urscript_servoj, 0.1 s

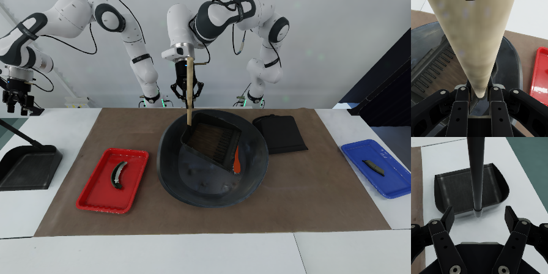R joints -53 2 -7 -119 62 144 -88, 417 -945 236, 73 -19 -66, -25 -97 0, 74. L joints -47 10 -15 -86 45 110 -82, 507 -79 372, 66 10 -74, 21 -98 5, 21. Camera 977 -40 803, -58 4 -81, 3 100 3
servoj([-0.9202, 0.0381, -0.1207, -2.0857, 1.0779, 2.5198, -1.5392]) # right
rq_move(40) # right
servoj([-0.8262, 0.1740, -0.2602, -1.5047, 0.7780, 1.9251, -1.4390]) # left
rq_move(193) # left

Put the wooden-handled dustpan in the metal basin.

servoj([-0.9196, 0.0359, -0.1206, -2.0864, 1.0718, 2.5196, -1.5212]) # right
servoj([-0.8679, 0.3328, -0.2490, -1.3794, 0.8327, 1.8438, -1.5115]) # left
rq_move(255) # left
